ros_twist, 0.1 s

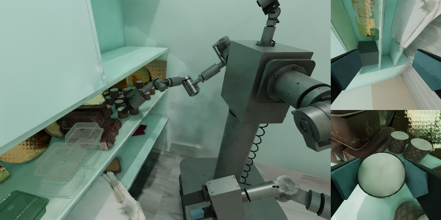R 684 -227 76, 77 28 -57, 34 -94 0, 61. L 348 417 95, 95 2 -33, -33 -1 -95, 82. Base. Head -33 40. Camera 436 694 609, -2 -86 -51, -100 3 0

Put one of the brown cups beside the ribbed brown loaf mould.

right_twist: {linear: {x: 0.003, y: -0.034, z: -0.053}, angular: {x: -0.06, y: 0.06, z: -0.01}}
right_gripper: {position: 0.054}
left_twist: {linear: {x: 0.000, y: 0.000, z: 0.000}, angular: {x: 0.00, y: 0.00, z: 0.00}}
left_gripper: {position: 0.082}
cmd_vel: {linear: {x: 0.000, y: 0.000}, angular: {z: 0.00}}
head: {pan: 0.00, tilt: 0.00}
